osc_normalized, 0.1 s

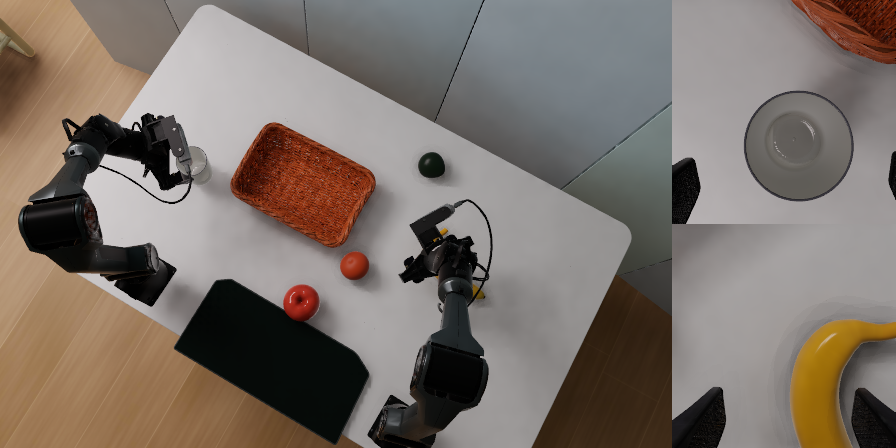R 324 -192 74, 11 18 -98, 86 -51 0, 70. L 238 367 127, 31 -29 -90, -65 -76 2, 99. Camera 34 -137 1391, 19 11 -98, 50 -86 0

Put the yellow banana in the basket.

[0.002, -0.050, -0.002, -0.022, -0.012, 0.071, -0.42, 0.004, -0.002, 0.003, 0.000, 0.000, 0.000, -1.00]
